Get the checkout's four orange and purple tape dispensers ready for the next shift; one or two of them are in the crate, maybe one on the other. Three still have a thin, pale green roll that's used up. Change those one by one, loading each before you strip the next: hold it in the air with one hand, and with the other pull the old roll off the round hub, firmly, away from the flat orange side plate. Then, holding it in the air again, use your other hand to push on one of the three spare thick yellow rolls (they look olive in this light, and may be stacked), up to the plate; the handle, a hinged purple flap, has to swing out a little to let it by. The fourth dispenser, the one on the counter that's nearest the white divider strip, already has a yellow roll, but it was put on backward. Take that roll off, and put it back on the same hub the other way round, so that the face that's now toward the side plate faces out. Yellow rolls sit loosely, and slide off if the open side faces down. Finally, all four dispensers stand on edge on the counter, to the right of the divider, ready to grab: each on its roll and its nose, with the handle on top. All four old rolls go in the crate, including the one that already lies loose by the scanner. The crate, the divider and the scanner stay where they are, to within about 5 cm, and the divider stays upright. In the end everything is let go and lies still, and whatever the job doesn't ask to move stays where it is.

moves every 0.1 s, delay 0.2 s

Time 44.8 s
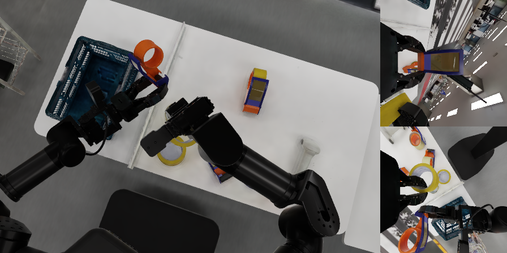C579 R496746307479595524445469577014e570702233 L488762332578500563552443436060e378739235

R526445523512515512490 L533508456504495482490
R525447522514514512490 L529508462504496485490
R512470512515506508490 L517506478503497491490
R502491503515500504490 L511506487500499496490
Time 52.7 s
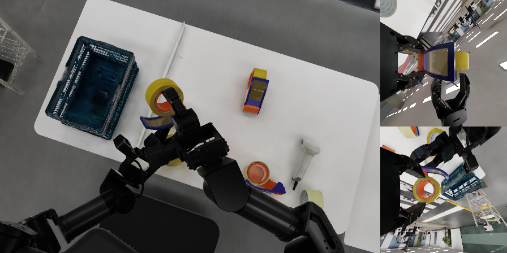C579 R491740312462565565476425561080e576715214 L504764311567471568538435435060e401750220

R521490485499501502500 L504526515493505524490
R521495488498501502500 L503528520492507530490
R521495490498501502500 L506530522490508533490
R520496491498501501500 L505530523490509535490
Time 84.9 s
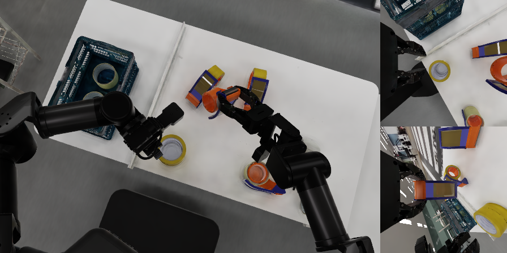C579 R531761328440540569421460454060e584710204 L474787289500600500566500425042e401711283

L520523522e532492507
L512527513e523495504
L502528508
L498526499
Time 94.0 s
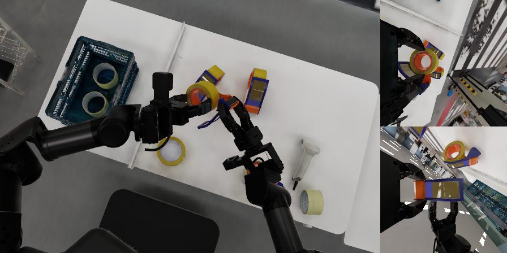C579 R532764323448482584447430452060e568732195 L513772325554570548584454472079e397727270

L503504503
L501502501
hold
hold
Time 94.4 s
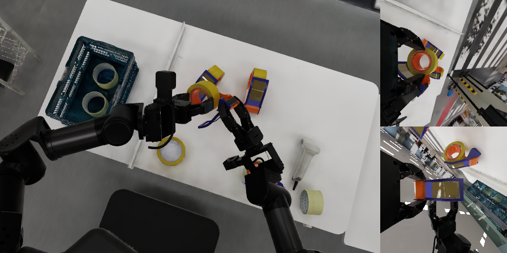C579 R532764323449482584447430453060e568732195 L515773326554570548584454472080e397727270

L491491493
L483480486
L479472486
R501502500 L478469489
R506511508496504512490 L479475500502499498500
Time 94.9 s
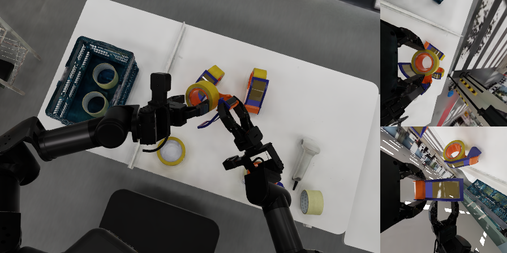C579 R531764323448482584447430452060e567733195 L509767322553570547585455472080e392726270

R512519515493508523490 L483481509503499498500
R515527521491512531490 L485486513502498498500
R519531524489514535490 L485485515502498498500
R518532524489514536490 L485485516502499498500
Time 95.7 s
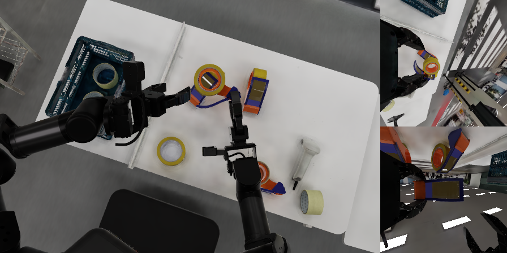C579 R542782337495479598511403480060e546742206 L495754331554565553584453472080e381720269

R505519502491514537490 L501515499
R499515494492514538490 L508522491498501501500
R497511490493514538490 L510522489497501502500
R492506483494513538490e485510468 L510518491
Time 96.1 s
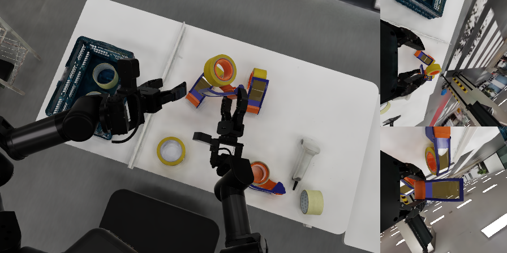C579 R544792339525501597562423485060e534747202 L495759332554565554584453473080e381722268

R489502477494513538490e488508467 L509517491
R481498474494511537490 L504511495
R480497472494513538490 L501504497
R484505472494513536490
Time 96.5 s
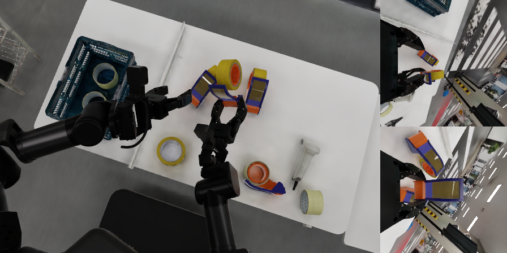C579 R540795331535525590588459477060e526750192 L498765329553566553584454473080e383724267

R486513473495513535490e488501482
R492532483497508521490e502500495
R497544494499503507490
R498551498
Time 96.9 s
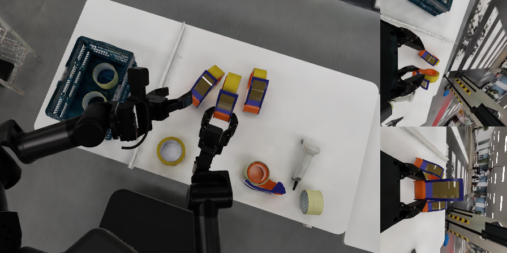C579 R535801321533546582593499463060e519751186 L498765329553566553584454473080e383725267

R496546500e508499519
R498530503e513499517
R500520502
R502507502
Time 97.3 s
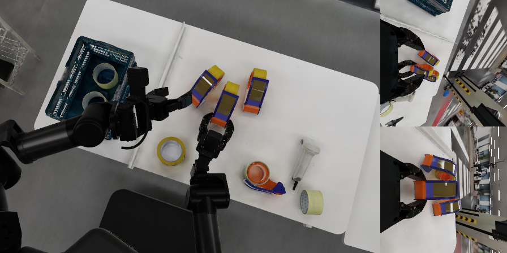C579 R534820320533549581592501462060e520750190 L498765329553566553584454473080e383725267

R502502501
Re513499502
Re513499502
hold
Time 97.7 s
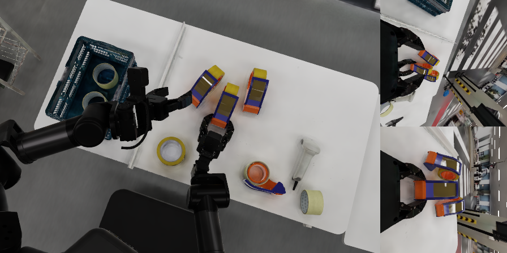C579 R535822320533548581592501462060e523750192 L498765329553566553584454473080e383725267

hold
hold
hold
hold
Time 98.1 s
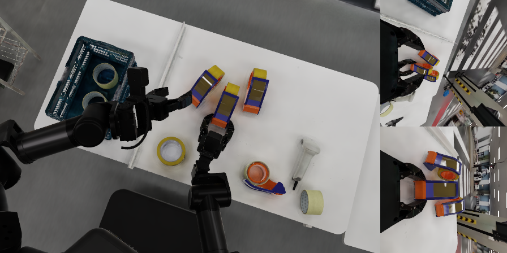C579 R535822320533548581593500462060e525750193 L498765329553566553584454473080e383725267

hold
R500501500500499500520
R500501499500499500520
R500501499500500500518
R500500500500500500509
hold
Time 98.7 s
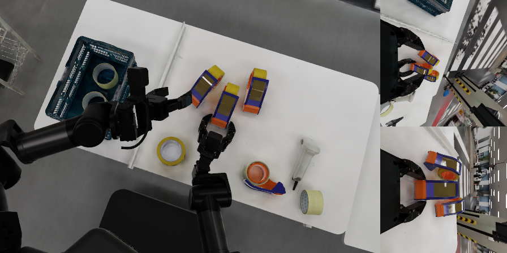C579 R535822320532547582593500463077e525750193 L498765329553566553584454473080e383725267

hold
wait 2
R497489493
R495479487
R493466482
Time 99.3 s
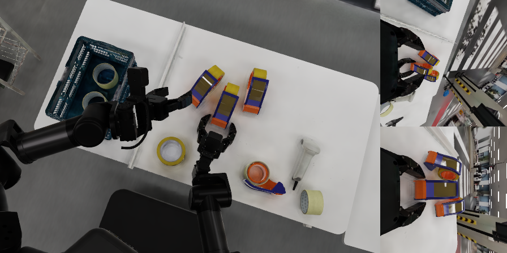C579 R534819319533548582593500463079e527750189 L498765329553566553584454473080e383725267

R492458480e526497472
R494453479500499500500e532495474
R495453479499497500500
R511473466491494502505
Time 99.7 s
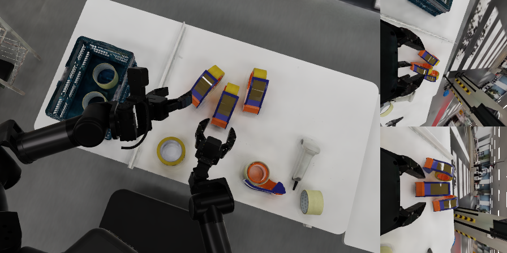C579 R533805312533549581593499463079e534749180 L498765329553566553584454473080e383725267

R529492454483492503505
R541499448480491502509
R539497450481491503507
R541499450481491503508
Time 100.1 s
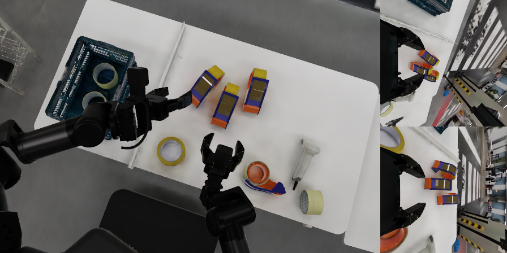C579 R541801291519570569597498476085e551742169 L498765329553566553584454473080e383725267

R541500450481491502506
R542500450481490502508
R541501450481490502506
R539501457483493501507
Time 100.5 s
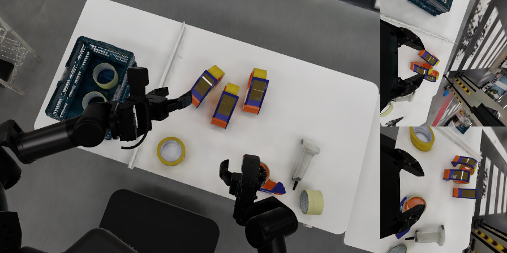C579 R552802272506586551599499490092e565732165 L498765329553566553584454473080e383725267

R532502462485494501505
R519500481492497501500
R510499496e509490502
Re504495501
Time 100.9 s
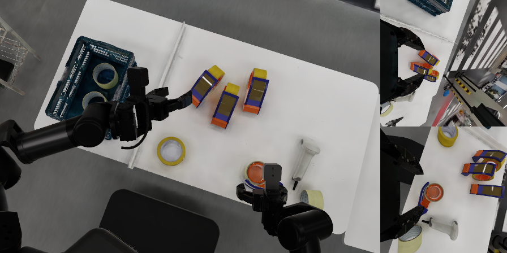C579 R564803257501594533600499499099e575723164 L498765329553566553584454473080e383725267

R502500500
hold
hold
hold
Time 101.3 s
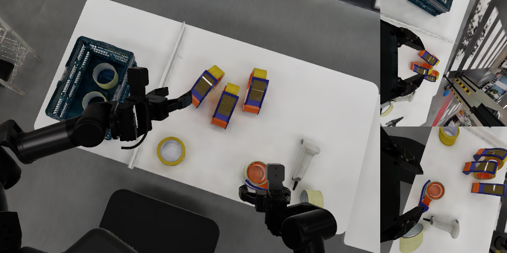C579 R564803257501594533600500499099e577722166 L498765329553566553584454473080e383725267

hold
R501505512
R500509524
R498516533
R498521536e498510538
R498528522e499505525
R499532507
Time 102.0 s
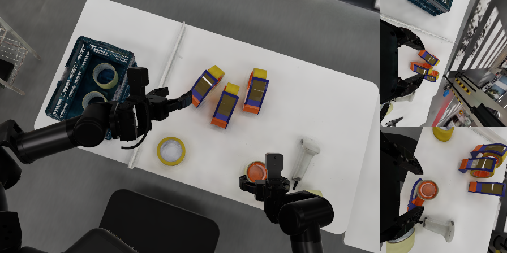C579 R565809269501594534600500498099e575725174 L498765329553566553584454473080e383725267

R497529498
R497522498
R499511500499500501460
R498504499499499501460
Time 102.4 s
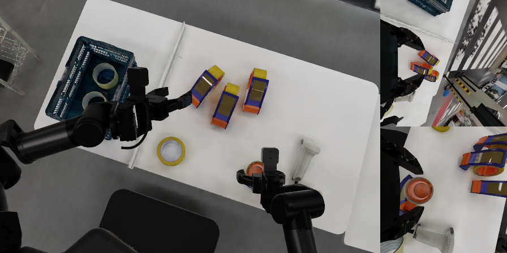C579 R565820271501594533600500498097e574727179 L498765329553566553584454473080e383725267

R499499501500499500460
R499500499500500500460
R500500499500500500460
R499500499500500500460
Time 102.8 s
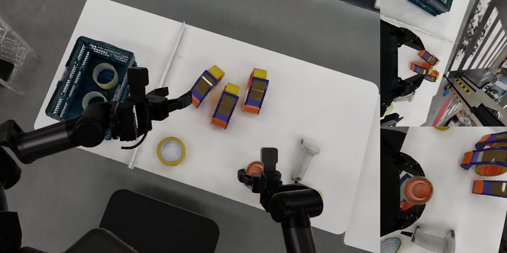C579 R565820271500594533600500499085e574728179 L498765329553566553584454473080e383725267

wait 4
R501486500 L500500491
R501472500 L499500482501499499500
R501459515501503504490 L498500476
R498454526501506508490 L498502473501500499500
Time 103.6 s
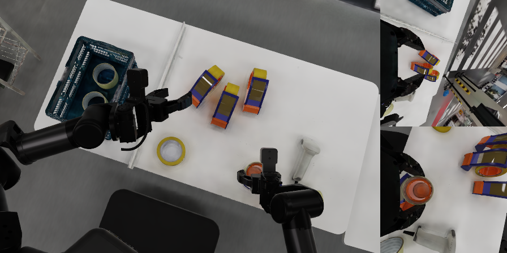C579 R564813270499595532600502498085e574727182 L498764325553565554584453474080e382726265

R496458548502511514490 L499500475502500499500
R495465560501514519490e498497551 L499501474501499499500
R494469565501516521490e500489556 L499501474501499499500
R497470565500516520490 L498502474502500499500
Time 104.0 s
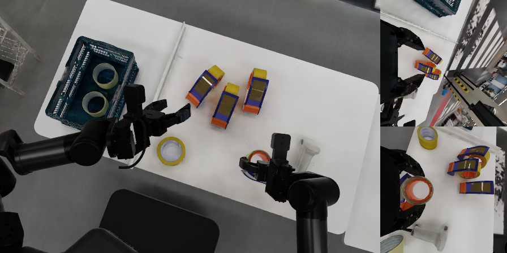C579 R561800285485593533597521486085e574727192 L497764317554563556584452474080e379728261

R492472563500515521490 L499502474502500499505
R491470563500515521490 L499503474501499499505
R487470562500516523490 L501504474502499499505
R483469562499517524490e487467554 L503505474502499500500e502514481
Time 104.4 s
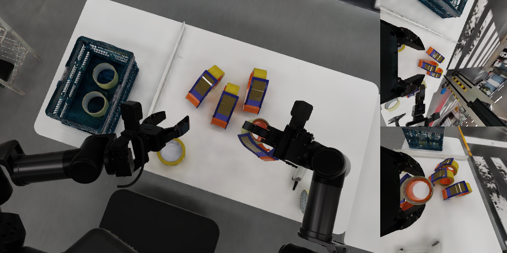C579 R559788310467586539581547466085e571721214 L496764307554560559583452473083e377731255

R474473558497518525490e482467551 L507510476503499500500e508517480
R468476554496518525490 L510513481504498500500
R450488534494515525490 L513519489504498502500
R441495518492514523490 L515521496504498502500
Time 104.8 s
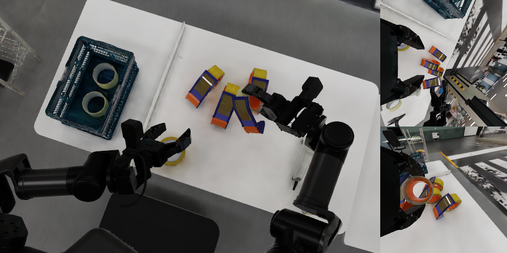C579 R546777335448570548545571445085e562716231 L499767299552556564584453472085e380737249

R435508499492510520490 L514520502504497502500
R435512489493507517490 L514521503504497503500
R449510489494506512490 L511515502503498502500
R458506492496505510490 L506510501502499502500
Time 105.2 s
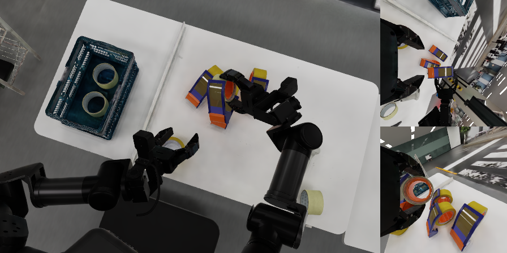C579 R525779336438562548520572433085e552724231 L504773300549553569586457472085e386741246

R478501496499502506490e494512488 L502504501
R492500498e503502495
hold
R499498502
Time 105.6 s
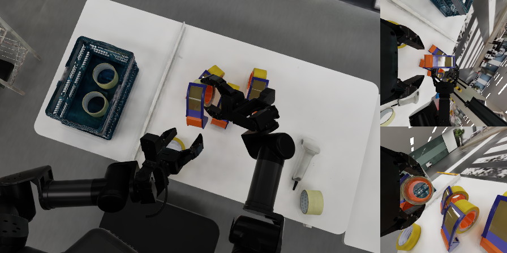C579 R515781334435558549510570430085e545733225 L505776300547553571587459472085e389742245

R498498501
R498498501
R498499501
hold
hold
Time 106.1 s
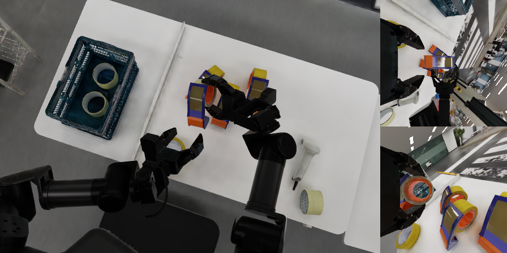C579 R515781334435558549511571430085e545733225 L505776300547552571587459472085e390742245

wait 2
L505506508500501499500
L510513517500502498500
L513518526
L515519529
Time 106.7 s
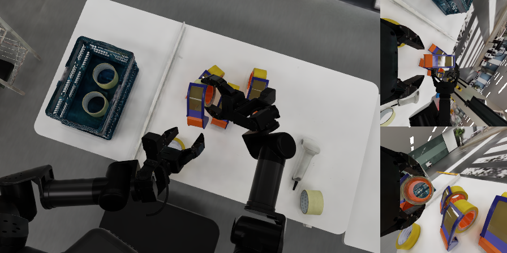C579 R514781334435558549511571430085e545733225 L508778302550552570586458470085e392743246

L513515524
L509512518
L504506509500500500460
L501501504500500499460
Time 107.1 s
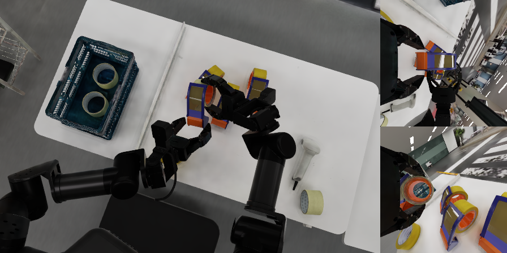C579 R514781334435558549511571430085e545733225 L513785311550552570586458470085e397743248

L500500501500500499460
L500499501500500499460
L500499501500500500460
L500499500500500500460
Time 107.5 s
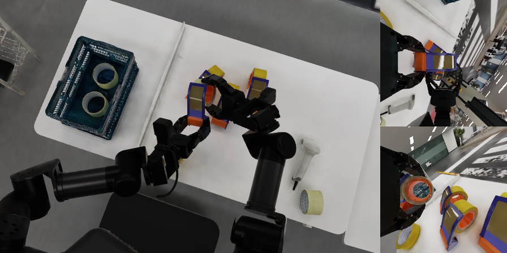C579 R514781334435558549511571430085e545733225 L514785312550551570586457470060e398743248

L500499500500500500460
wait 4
R505498498
R509496497
R516493495
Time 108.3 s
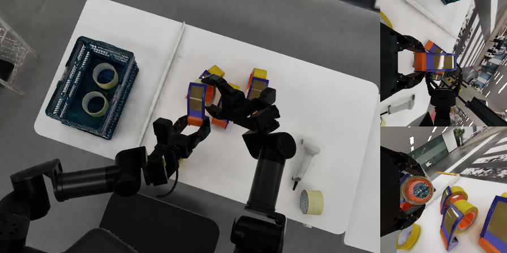C579 R514780334435558549511571430085e546733225 L514785312550551570585457470060e398743248

R521492494 L498502502
R528489493e522496491 L496503503
R533488493e525494490 L493505505
R530491493 L497503502
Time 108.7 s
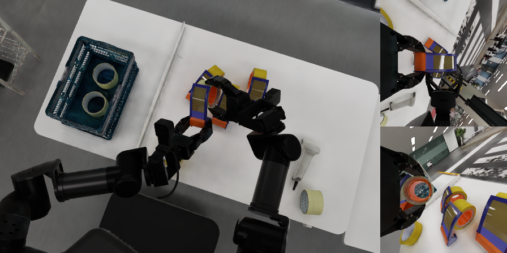C579 R522776331434557549510571430085e550732223 L514785312550551570585457470060e398743248

R523491494
R517494497
R510498500
R504501500
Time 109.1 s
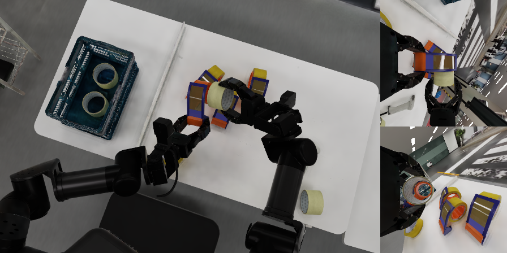C579 R529773329434558549511571430085e555731221 L513785312549552570586458471060e398743248

R504501500
R504500500
R504500500
R503500500
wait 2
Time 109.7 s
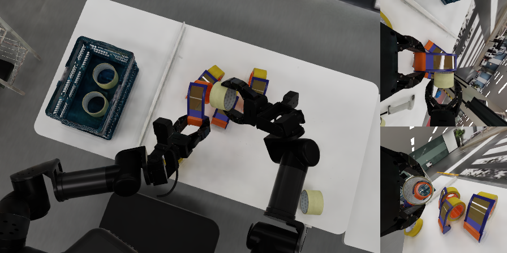C579 R530773329435558549511571430085e555730221 L513785312550551570586457471060e398743248

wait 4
R503501493502494491490 L492496508
R506501486504488483490 L485492517499500500490
R509498480507482476490 L479488526499499501490
R510498477509479472490 L479485527499499500490
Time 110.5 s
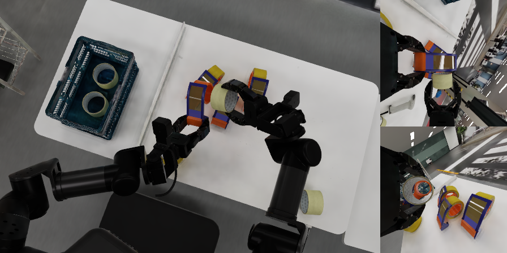C579 R531774326438565545525570433085e558730220 L511785314550553569586457471060e396742250

R509501475509478471490 L479486526499499500490
R506504474509477471490 L478487526
R499513470508476471490 L478487525499499501490
R494522468507476472490 L477488525
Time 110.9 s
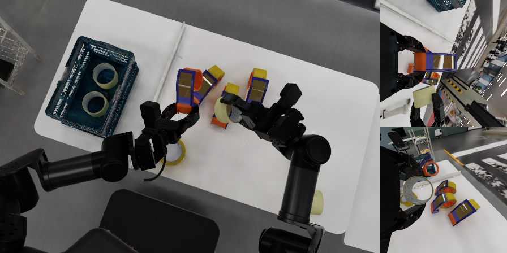C579 R536775316457582537570556456085e563728217 L503780324549554568586457472060e390738254

R484534465506476474490 L478491518498501500490e484491503
R479543464505477475490e500511478 L478498510496502500490e482491501
R473548463503479478490e499511478 L487506495495503500490
R472550465502481480490 L497510485496504499490
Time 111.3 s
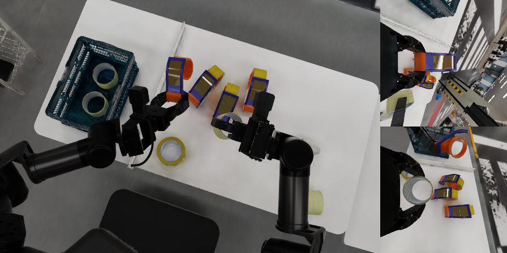C579 R533788303481592535596525487085e563731210 L494778331549558565586457473060e384734256

R476551472501485486490 L502507486497504499490
R480550479500489491490 L499504495
R488542489500495496490
R491535495 L499498501
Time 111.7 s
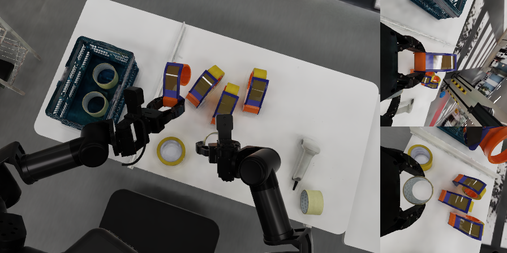C579 R526808293496594535600501507085e562735204 L493781327552560561585455471060e381733255

R497525498
R497518497
R497509498
R497504498
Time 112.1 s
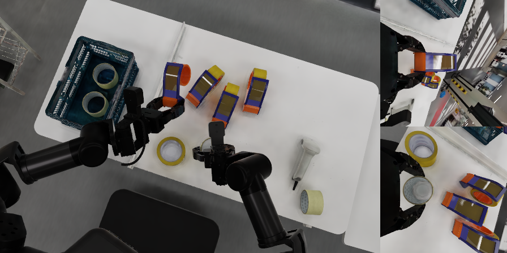C579 R525819292496594535600501508085e560736203 L493781327552560561585455471060e380733255

R497501500
R497501500
R497500500
hold
hold
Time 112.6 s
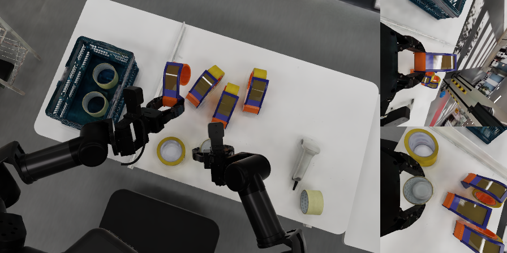C579 R524820291496594535600501509085e560736203 L493781327552560561585455471060e380733255

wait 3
R500500500500500500515
R500500500500500500515
R500500500500500500514
R500500500500500500508
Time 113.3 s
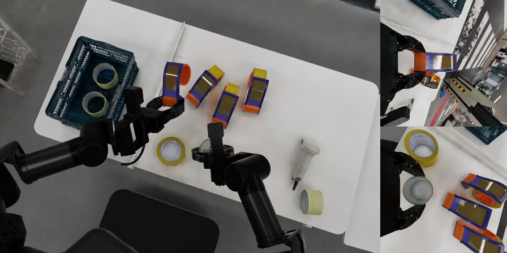C579 R524820291496594534600501509094e560736203 L493781327552560561585455471060e380733255

hold
hold
hold
hold
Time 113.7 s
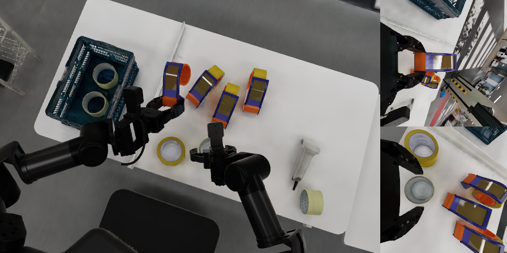C579 R524820291496594534600501509100e560736203 L493781327552560561585455471060e379732256

R500488500 L490493509501498501490
R500476500 L479485517502497503490
R497464501500498500492 L468475528503496504490
R494459499499495499492 L464470531504496504490
R483468496497490498476 L463469533505495504490
R472480493495486497479 L465471530504496504490
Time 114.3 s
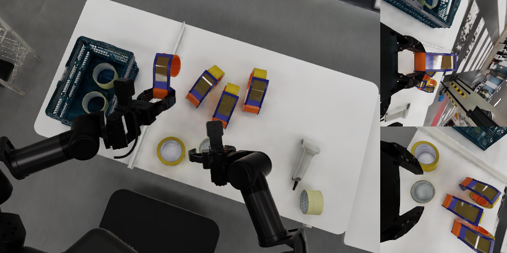C579 R521806289494595531599501514093e559735207 L479772338545560566589461475060e374726258

R468487489493484497466e498487532 L472477524503497503490
R469488489493484497475e501482534 L477481521503497502490e492492501
R478490491494486495470 L489491509e497498499
R477492490494487496480 L496498503
